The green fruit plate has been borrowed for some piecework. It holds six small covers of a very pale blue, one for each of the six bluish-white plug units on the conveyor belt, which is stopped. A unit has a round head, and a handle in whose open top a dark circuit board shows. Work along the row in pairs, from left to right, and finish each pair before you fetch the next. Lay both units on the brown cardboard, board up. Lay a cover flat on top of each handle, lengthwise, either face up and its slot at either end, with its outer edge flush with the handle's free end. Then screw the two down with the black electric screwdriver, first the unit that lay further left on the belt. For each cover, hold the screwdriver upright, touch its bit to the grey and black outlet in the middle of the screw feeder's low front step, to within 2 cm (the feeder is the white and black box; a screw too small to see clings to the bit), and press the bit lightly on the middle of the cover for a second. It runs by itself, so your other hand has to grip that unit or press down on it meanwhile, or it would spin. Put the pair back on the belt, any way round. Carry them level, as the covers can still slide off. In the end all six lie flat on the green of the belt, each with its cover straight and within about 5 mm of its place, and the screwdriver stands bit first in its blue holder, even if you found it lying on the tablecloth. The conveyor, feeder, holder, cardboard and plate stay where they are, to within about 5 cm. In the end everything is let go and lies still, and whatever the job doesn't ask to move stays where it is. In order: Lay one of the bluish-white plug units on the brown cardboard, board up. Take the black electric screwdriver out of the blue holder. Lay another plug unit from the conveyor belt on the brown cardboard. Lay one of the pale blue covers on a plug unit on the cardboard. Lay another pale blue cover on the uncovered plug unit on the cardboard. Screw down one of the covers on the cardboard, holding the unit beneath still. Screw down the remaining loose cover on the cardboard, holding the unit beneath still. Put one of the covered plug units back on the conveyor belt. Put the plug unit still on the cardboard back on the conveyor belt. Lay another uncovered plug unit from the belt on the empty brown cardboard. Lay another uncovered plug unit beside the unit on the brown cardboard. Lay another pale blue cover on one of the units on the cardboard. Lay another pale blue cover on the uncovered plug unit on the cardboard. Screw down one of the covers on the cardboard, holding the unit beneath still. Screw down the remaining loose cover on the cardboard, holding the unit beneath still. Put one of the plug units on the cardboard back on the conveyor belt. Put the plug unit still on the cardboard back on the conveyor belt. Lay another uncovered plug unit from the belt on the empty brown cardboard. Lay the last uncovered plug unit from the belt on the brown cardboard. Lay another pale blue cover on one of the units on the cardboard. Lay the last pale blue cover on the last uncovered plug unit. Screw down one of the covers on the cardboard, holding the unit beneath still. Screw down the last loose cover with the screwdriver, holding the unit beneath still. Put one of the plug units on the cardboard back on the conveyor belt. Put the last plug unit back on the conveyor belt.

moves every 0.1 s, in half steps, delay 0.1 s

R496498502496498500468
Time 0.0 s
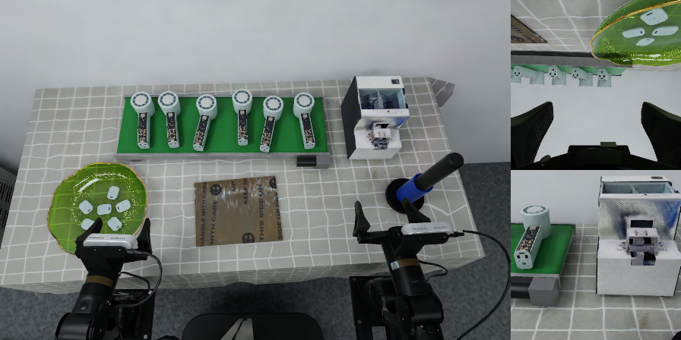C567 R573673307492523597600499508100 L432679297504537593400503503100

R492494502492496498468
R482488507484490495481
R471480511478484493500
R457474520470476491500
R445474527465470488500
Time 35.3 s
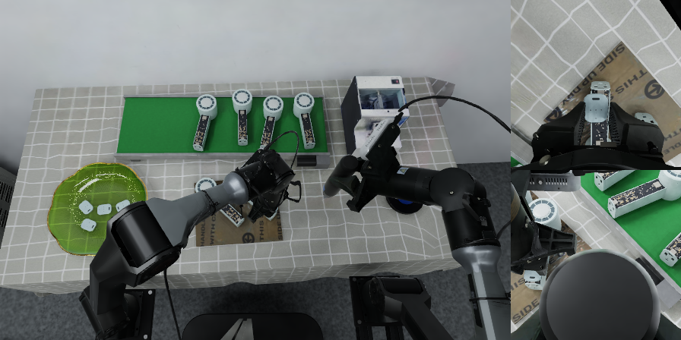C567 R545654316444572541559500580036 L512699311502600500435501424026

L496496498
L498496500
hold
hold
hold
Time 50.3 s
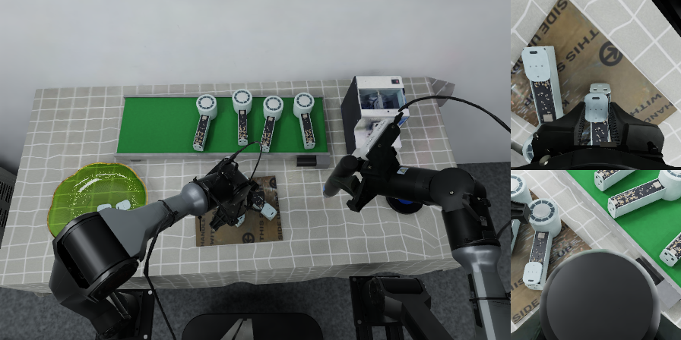C567 R545654316444572541559500580036 L491702306501600501431501427026

L494502498
L496502500
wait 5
R515488513500512500490 L498500498
R529474527500524500490 L498500498
R552454550500542502490 L498500498
R573442570500558502490
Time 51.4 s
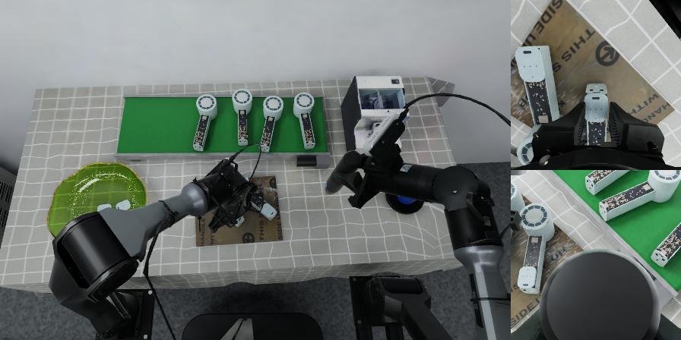C567 R547652319446571545564500577036 L491703306500600500431500427026

R590438586500570500490 L498500498500500500517
R600440595500576500490 L498498500500500500517
R609450601500578500490 L500498500500500500510
R613458603500580500490
R615468604502578500490 L500476500
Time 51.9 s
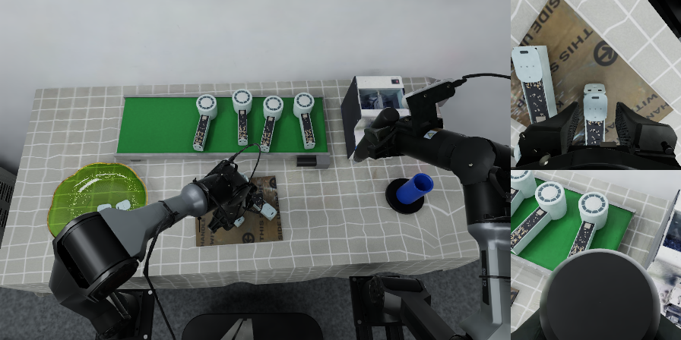C567 R565640336472572563592501539036 L490703306500600500431499427041

R617474604504574500490 L500456500
R592496580506556498490 L505436526502504498500
R569516559506540496490 L508422550502508498500
R541524532506524496490 L508438580502516500528
R523526517504512496490 L509462599500520502528
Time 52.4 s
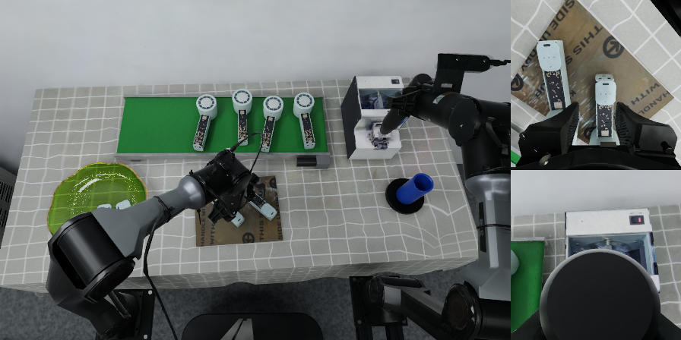C567 R582641353499573568600502499036 L492695311501600501430501429048

R514514507504506496490 L506484588500520502515
R510504504504502496490 L503492572498518502500
R510496504506502496490 L502492540498512502500
R510494504506502494490 L501490518498506502500
R510494502504502496490 L500490504
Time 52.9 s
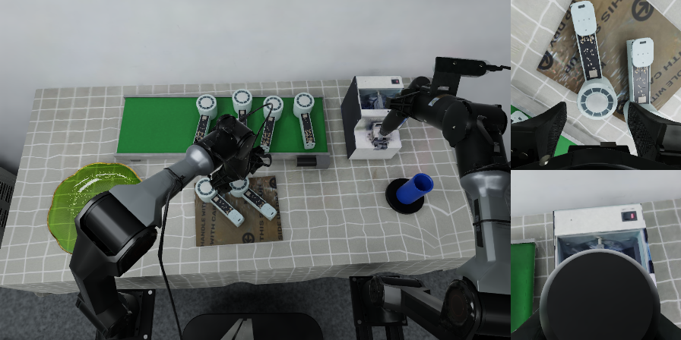C567 R583644354501573568600502496036 L493693327500600501422501437069

R508492502504502496490 L500490500
R510492502504502494490 L500492500
R508492502504502496490 L502492500
R508494502504502496490 L502492500
R510492502504502496490 L502494500
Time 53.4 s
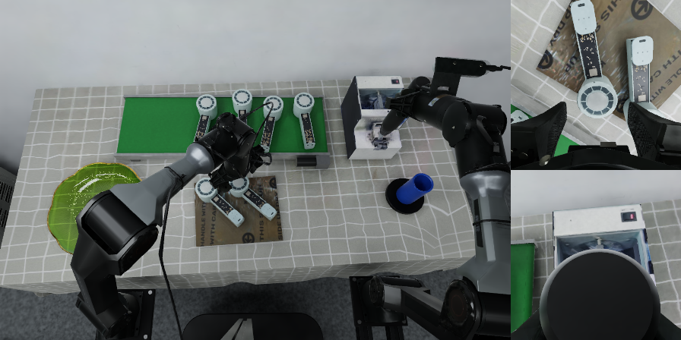C567 R583644354501573568600502496036 L493692327500600500422500437069

R508492502504502496490 L500494500
R508492502504502496490 L500494500
R508492502504502496490 L500494500
R508492502504502496490 L502494500
R508492502504502496490 L502494500
R508494502504500496490 L502496500
R508494502504500496490
R506494502
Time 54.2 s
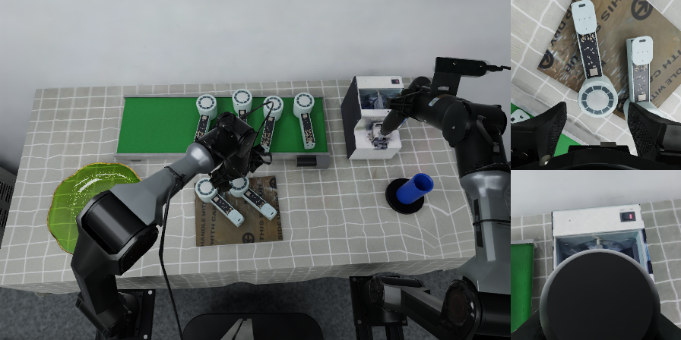C567 R583644354501573568600502496036 L493692327500600500422500437069

R506494502
R506494502
R506494502
R506494502
R506494502
R504494500
R504496500
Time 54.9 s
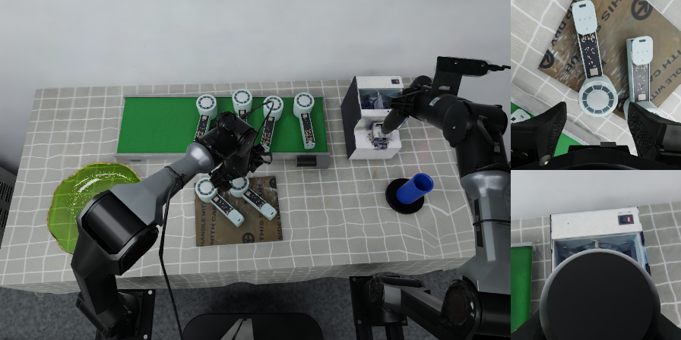C567 R584644355502572569600502495036 L493692327500600500422500437069

hold
hold
R504510498 L498520500
R508524496500502496490 L498538500
R506532496 L500552500
R504530498 L502558502
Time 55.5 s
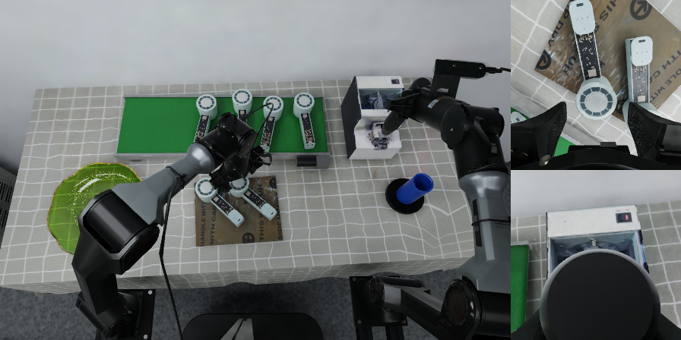C567 R584646355503572569600501495036 L493694326499600499422499437069

R502522498 L502546502
R502520500 L502536502
R502520500 L500520502
R502520498 L500512500
R502496498 L500506500502502498468
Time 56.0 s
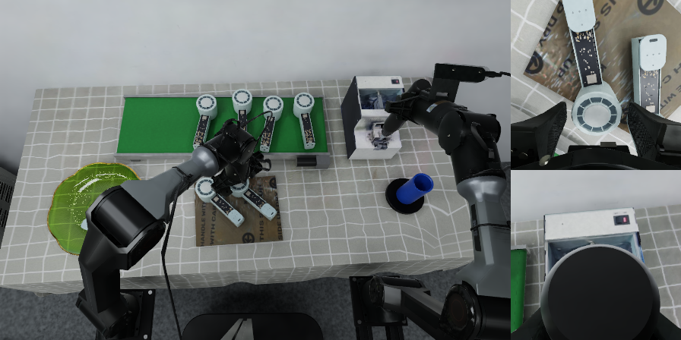C567 R585646355503570571600501495036 L493701327499600499422499437069

R500470498 L500504500502502498468
R477444483494488500490 L500502500502500498482
R451424468496478500490 L500502500502500498488
R413452444498456500490 L491530488494500506488
R377484424498440502490 L481558475487500511488
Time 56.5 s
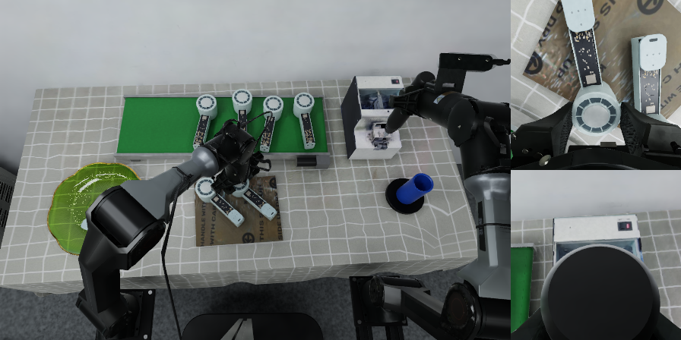C567 R582639353500571570600499501036 L493701327499600499422499438051

R360508413498428500490 L481552477488500509490
R354522409496424500490 L483548479490500510490
R354524409496420500490 L481548479490500510490
R356520409496418502490 L481548479490500510490
R358520409498418502490 L483548479490500510490
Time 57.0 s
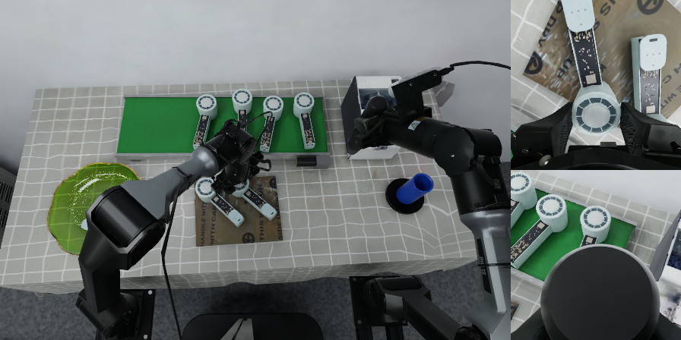C567 R555640337467572561587499549036 L493701327499600499422498438051

R358520407498416502490 L483548479490500510490
R362520405498416502490 L483548479490500510490
R362520403496416502490 L483548479490500510490
R364528405494418500490 L483548479490500510490
R364536405492420500490 L483548479490500510490
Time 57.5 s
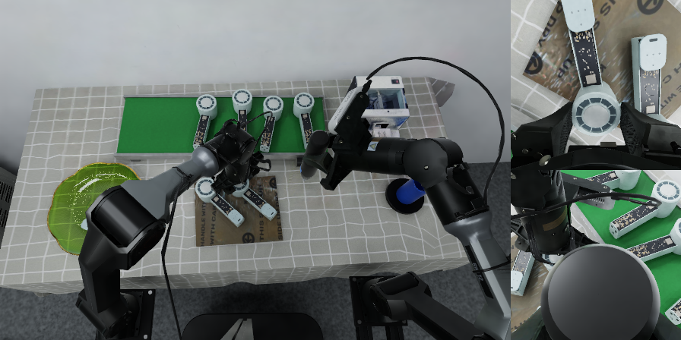C567 R527643321439571535547497588036 L493701327499600499422498438051

R399552427492440500490 L483548479490500510490
R434564449494460502490 L483548479490500510490
R465560470494480502490 L483548479490500510490
R483550485496490502490 L483548479490500510490
R488528489496494502490 L483548479490500510490
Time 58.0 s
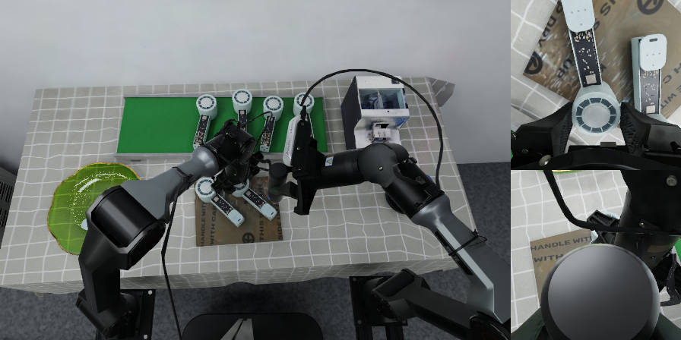C567 R512654311432572513516498599036 L493701327499600499422498438051

R490512490494496504490 L483548479490500510490
R491504488494496504490 L483548479490500510490
R493504488492498502490 L483548479490500510490
R493504488492498502490 L483548479490500510490
R493504488492498502490 L483548479490500510490
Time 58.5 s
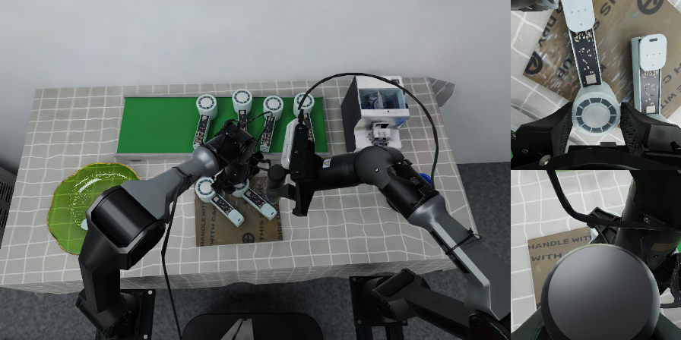C567 R511656311431572513515497599036 L493701327499600499422499438051

R493504488492498502490 L483548479490500510490
R493504486492498502490 L483548479490500510490
R493504486492498502490 L483548479490500510490
R495504488492498502490 L483548479490500510490
R496504490494498502490 L483548479490500510490
R496504490494498502490 L483548479490500510490
R496504490494498502490 L483548479490500510490
R496502490494498502490 L483548479490500510490
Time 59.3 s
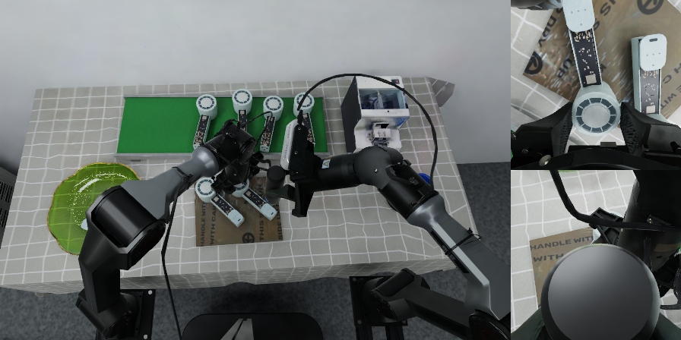C567 R511656311431572512515498599036 L493701327499600499422499438051

R496502490494498502490 L483548479490500510490
R496502492494498500490 L483548479490500510490
R496502492494498500490 L483548479490500510490
R496502492494498502490 L483548479490500510490
R496502490 L483548479490500510490
R496502490 L483548479490500510490
R496502490 L483548479490500510490
R496502492 L483548479490500510490
R496502492 L483548479490500510490
R498502492 L483548479490500510490
R498502492 L483548479490500510490
R498502492 L483548479490500510490
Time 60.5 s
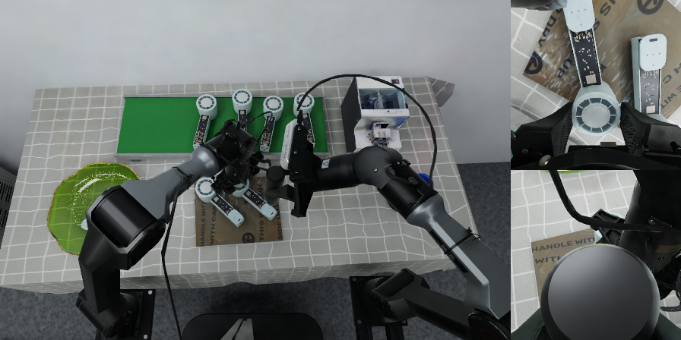C567 R511656310431571512515499599036 L493701327499600499422499438051

R496506490 L483548479490500510490
R492510490 L483548479490500510490
R490512490 L483548479490500510490
R490512490 L483548479490500510490
R492514492 L483548479490500510490
R492514494 L483548479490500510490
R494516494 L483548479490500510490
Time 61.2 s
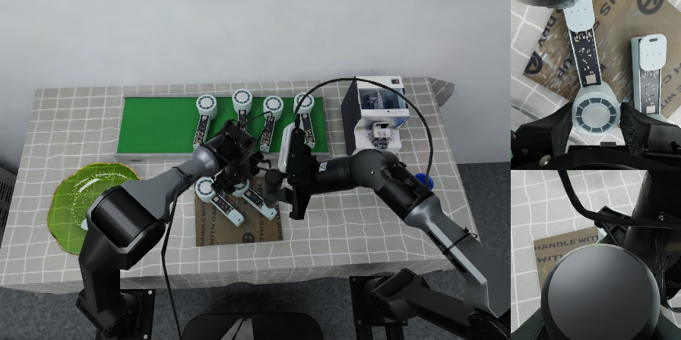C567 R510658309431571511515499599036 L493701327499600499422499438051

R494516494 L483548479490500510490
R496512494 L483548479490500510490
R496510496 L483548479490500510490
R505534488492496492490 L483548479490500510490
R513560481487492483490 L483548479490500510490
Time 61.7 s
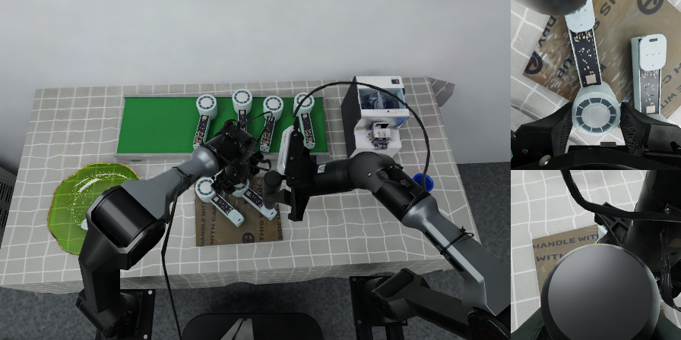C567 R510660309431571511515499599036 L493701327499600499422499438051

R511558480487494483490 L483548479490500510490
R511554480487494485490 L483548479490500510490
R511552480487494485490 L483548479490500510490
R511550480487494485490 L483548479490500510490
R511550480487494485490 L483548479490500510490
R511550480487494485490 L483548479490500510490
R511550480487494485490 L483548479490500510490
R511550480487494487490 L483548479490500510490
R511548480487494487490 L483548479490500510490
R511548480487494485490 L483548479490500510490
R513550481489494485490 L483548479490500510490
R511550480487494487490 L483548479490500510490
R511550480487494485490 L483548479490500510490
R511550480487494485490 L483548479490500510490
R511550480487494485490 L483548479490500510490
R511550480487494487490 L483548479490500510490
R511548480487494487490 L483548479490500510490
R511548480487494485490 L483548479490500510490
R513550481489494485490 L483548479490500510490
R511548480487494487490 L483548479490500510490
R500502490494498498490 L483548479490500510490
R490454500504502510490 L483548479490500510490
R492424500502500508490 L483548479490500510490
R494396498 L483548479490500510490
R522388507498512502490 L492522492496500502490
R553398519496526500490 L502494502504500496490
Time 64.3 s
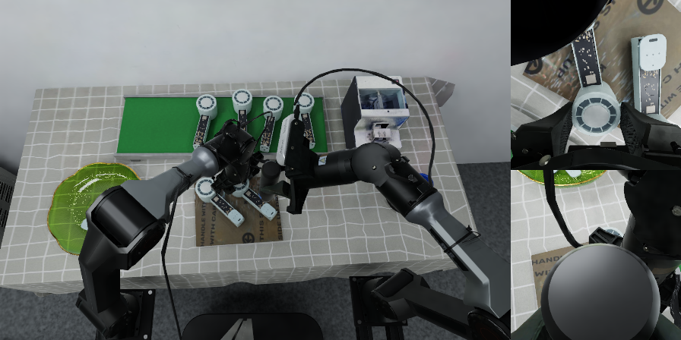C567 R508650311429569513516498599036 L493701327499600499422498438051

R592432540494548500490 L502498502502500498519
R617460558494564500490 L500502500502500498519
R631480568496574500490 L500502500502500498513
R633486570496576500490
R635490572496578500490 L500482500
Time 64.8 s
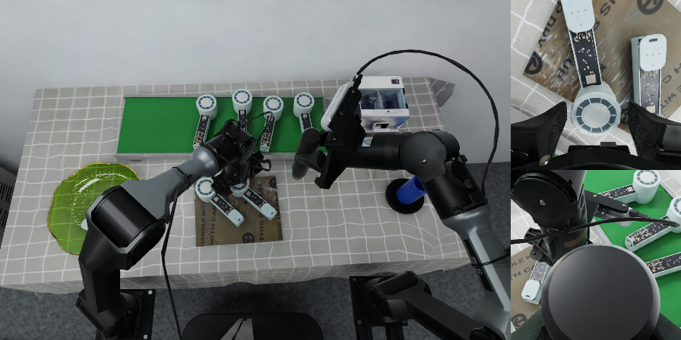C567 R528639323439570537551500586036 L493701327499600499422499438069

R635488576498580502490 L498460500
R635486576500580502490 L472446495
R636480579502580502490 L448436492502504498500
R638478581504578500490 L419456486
R640480585504576500490 L397482479500506502500
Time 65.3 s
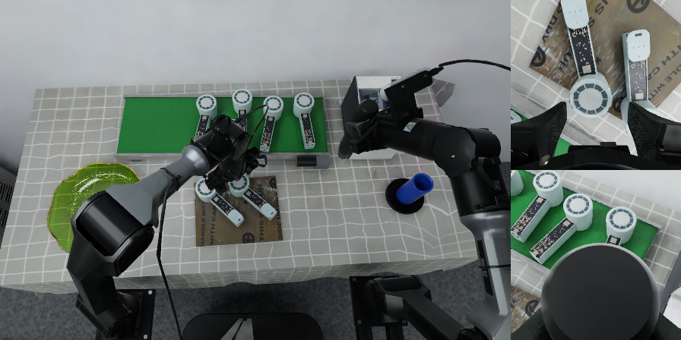C567 R555638337467572561589502546036 L489693327500600501421501439069

R640484585502572498490 L405498479
R638486583502568498490 L423502484
R609504565504554498490 L458500494
R582522548504540498490 L482500499
R549530528504522498490
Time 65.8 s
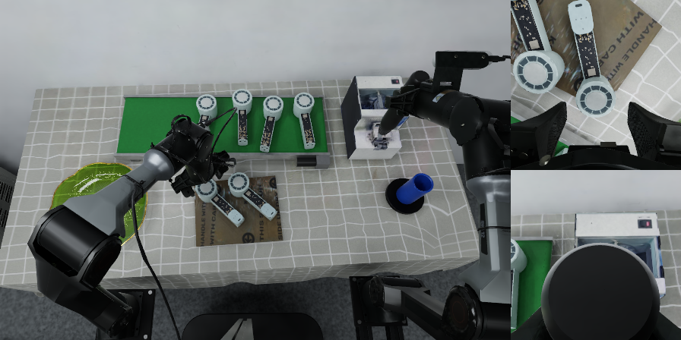C567 R580638353498573569600501502036 L472692323498600498420497440069

R525532515504510498490
R514520507
R508506504
R508494504
R506490504
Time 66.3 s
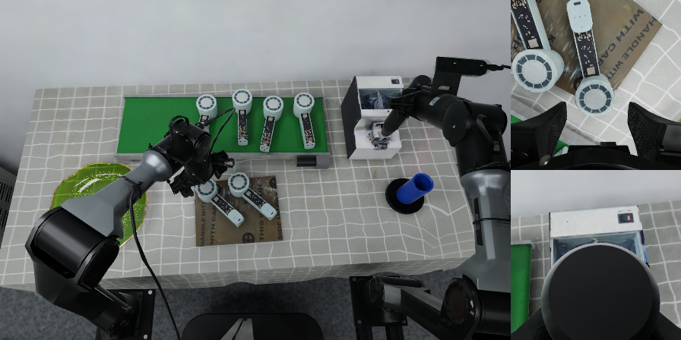C567 R584644355502573569600501496036 L472692323499600500420499440069

R506490504
R506490504
R506490504
R506490504
R506490504
R506492502
R506494502
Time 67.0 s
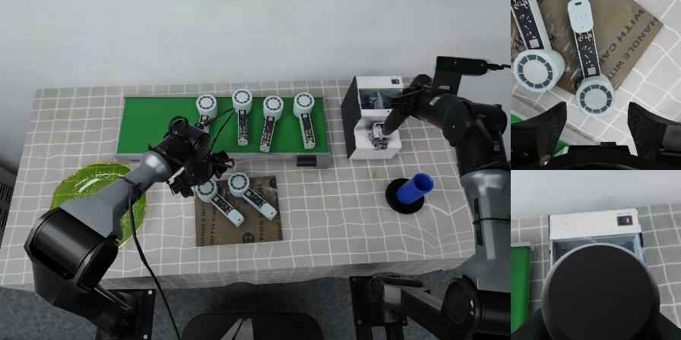C567 R584644355502572569600501496036 L472692323499600500420499440069

R504494500
R502496500
R502496500
R502496500
R502496500
R502496500
R502496500
R502496500
R502496500
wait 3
R500510500 L502518500
R500522502 L502538502
R500534502 L502550502
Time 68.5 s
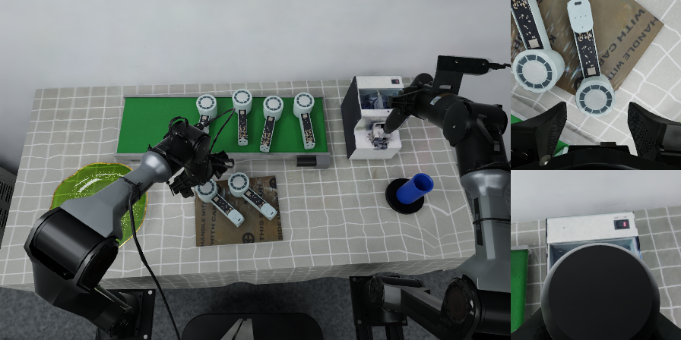C567 R585644356503571570600500496036 L472693323499600501420500440069

R498540500 L502556502
R498530498 L502546502
R498522498 L502536502
R498522498 L502522502
R498524498 L500514500
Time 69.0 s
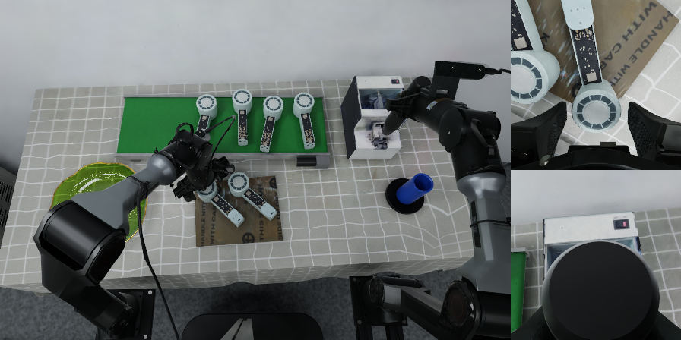C567 R585646356503570572600500495036 L472701323500600501420500440069

R498496498 L500508498498500502468
R498468496 L500504498498500502468
R469446481494486500490 L500504498498500502482
R440432465494474500490 L500504498498500500488
R395466443494454500490 L491530484488500505488
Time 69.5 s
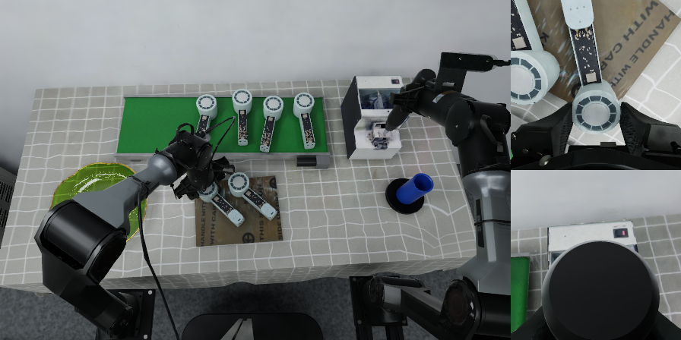C567 R584640355502570572600500497036 L472701323500600501420500440051

R361494425494438500490 L482556467479500511487
R346516417494426500490 L483552469481500511490
R342528412494422498490 L485548471481500511490
R342530412494420498490 L483548471481500511490
R342528410494418500490 L483548471482500509490
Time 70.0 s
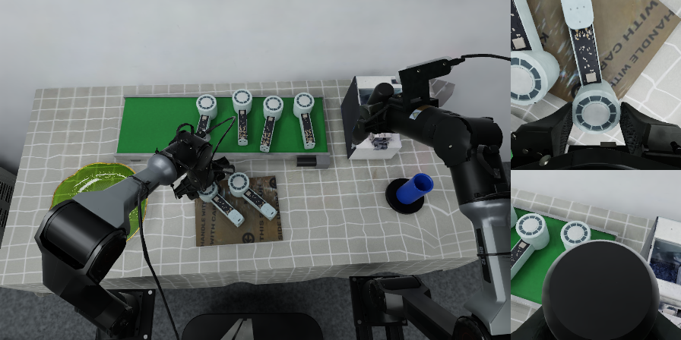C567 R557637342473570566592499539036 L472701323500600501420500440051

R344526411494416500490 L483548473484500509490
R344528409496416500490 L483548473484500509490
R344528407496416498490 L483548471483500511490
R346532407494418498490 L485548471483500511490
R348534409492420498490 L483548473484498509490
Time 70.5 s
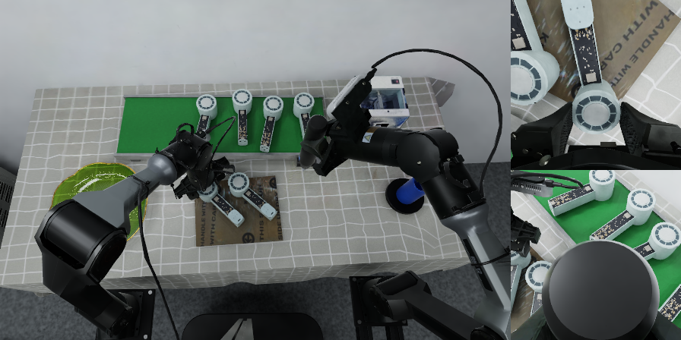C567 R526639326442570543557497582036 L472701323500600501420500440051

R348530409492422498490 L483548471484500509490
R350528407494424498490 L483548471483500511490
R352532407494428498490 L485546473484500509490
R387552425494446500490 L485546473484500509490
R423570442494462500490 L483546473484500509490
